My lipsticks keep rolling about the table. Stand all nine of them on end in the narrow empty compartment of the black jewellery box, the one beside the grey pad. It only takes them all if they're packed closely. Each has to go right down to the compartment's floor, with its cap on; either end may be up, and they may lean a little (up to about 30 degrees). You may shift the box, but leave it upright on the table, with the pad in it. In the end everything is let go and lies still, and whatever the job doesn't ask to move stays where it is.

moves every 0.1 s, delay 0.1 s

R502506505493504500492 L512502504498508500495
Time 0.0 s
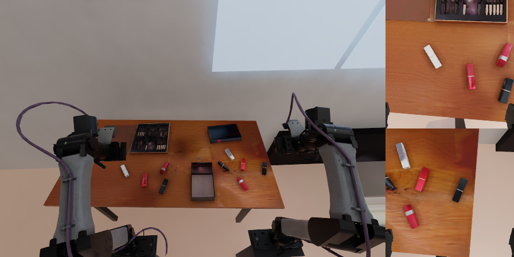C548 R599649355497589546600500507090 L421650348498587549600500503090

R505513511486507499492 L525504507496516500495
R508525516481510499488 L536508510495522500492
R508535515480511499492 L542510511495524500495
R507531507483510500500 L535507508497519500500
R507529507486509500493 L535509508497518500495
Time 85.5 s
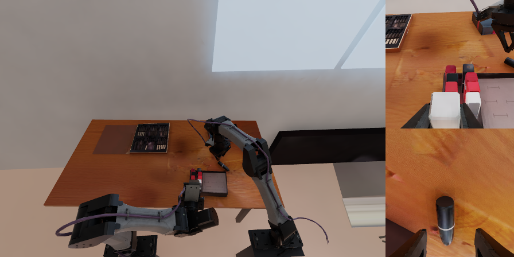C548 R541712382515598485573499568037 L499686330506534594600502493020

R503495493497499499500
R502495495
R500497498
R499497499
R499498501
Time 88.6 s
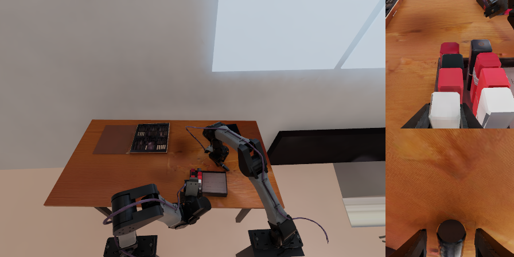C548 R542723379521595478572500569037 L499708343506535593600501493020

L503501504
L502501504
L502501503
L502500502
L502500502
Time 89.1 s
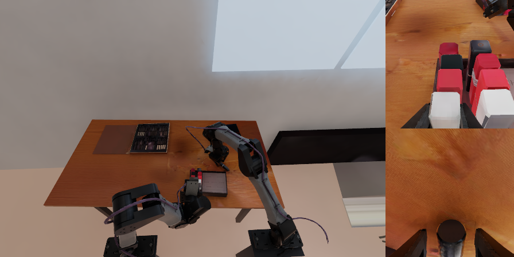C548 R542723379521595478572500569037 L500709344507535593600501493020

hold
hold
hold
hold
R500500500500500500464 L500500500500500500514
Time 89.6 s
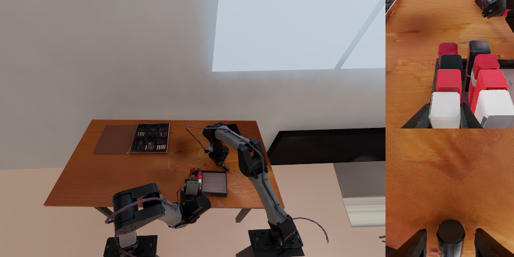C548 R541723379521595478572500569037 L500709344507535593600500492020

R500499500500500500464 L500500500500500500510
R500500500500500500482 L500500500500500500509
R500499500500500500482
R500500499500500500482
hold
R499485498505504505490 L500493495
R497470497509507509490 L500486491
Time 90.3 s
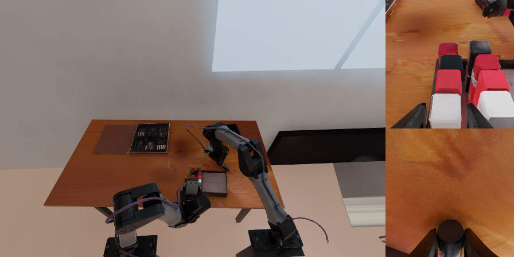C548 R542723379521595478572500569019 L500709344507535593600500493030

R497468498510507509490 L499485491
R489459501515509513490 L499472487
R485458498518511515490 L498464484
R483459489519513516490 L497455484
R477457488521513518490 L494452485502497500500
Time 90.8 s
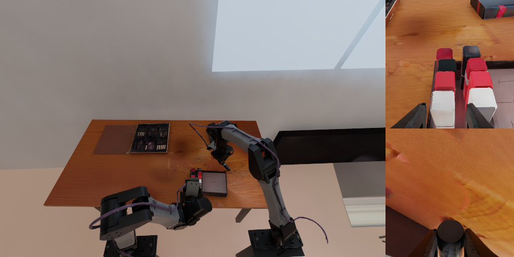C548 R542710374510599490579498561019 L502700339510536593599498490030

R472462489522513518490 L476467491498500503500
R471468490521512517490 L459482495494504505500
R475476493518511514490 L455494497492506506500
R476479493517511513490 L455500499490508507500
R477480493517511512490 L460501498489510508500
